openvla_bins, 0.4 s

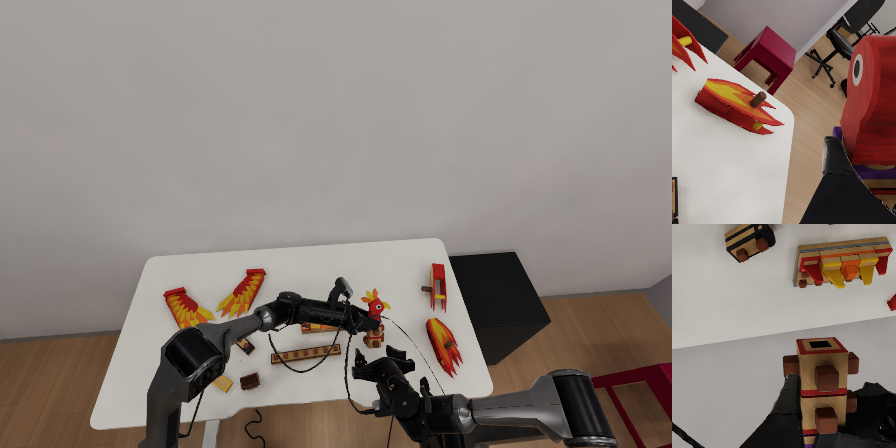R 92 318 789, -22 -13 97, -98 2 -22, 74. L 95 251 830, 95 23 22, 18 19 -97, 31. Camera 1073, -1 -63 -77

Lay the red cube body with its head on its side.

128 128 128 128 128 128 189 121 135 126 121 124 129 0
